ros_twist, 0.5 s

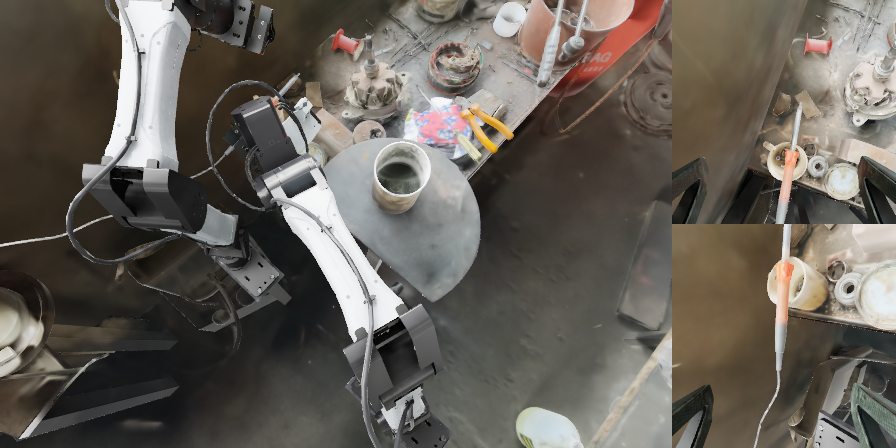R 176 278 213, 25 66 -70, 13 -74 -66, 90. L 291 416 306, 57 19 -80, 33 -94 1, 98. Camera 9 -56 849, 22 20 -96, 67 -74 0

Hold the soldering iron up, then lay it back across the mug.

right_twist: {linear: {x: 0.029, y: 0.070, z: -0.103}, angular: {x: -0.02, y: 0.07, z: -0.04}}
right_gripper: {position: 0.085}
left_twist: {linear: {x: 0.000, y: 0.000, z: 0.002}, angular: {x: 0.00, y: 0.00, z: 0.00}}
left_gripper: {position: 0.098}
